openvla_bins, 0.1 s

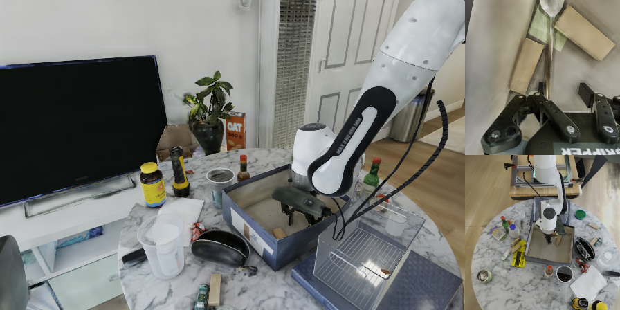R 219 232 803, 3 89 45, -79 -26 56, 60. Camera 587, -2 -89 -45

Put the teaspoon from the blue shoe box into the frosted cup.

128 128 128 128 128 128 175
